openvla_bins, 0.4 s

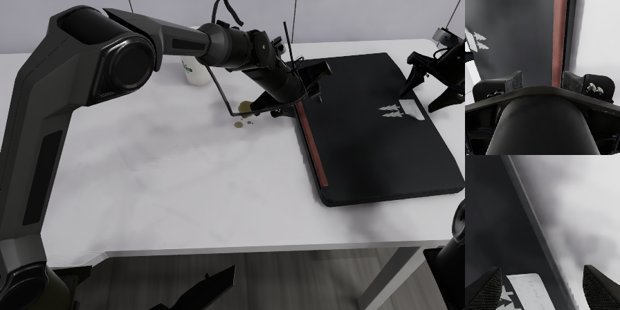R 397 -121 792, -34 51 79, 89 45 10, 66. L 146 -102 749, 57 29 77, -80 42 43, 51. Camera 593, -2 -62 -79

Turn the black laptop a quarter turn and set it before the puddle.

128 130 130 128 128 128 170 129 130 131 128 128 128 129
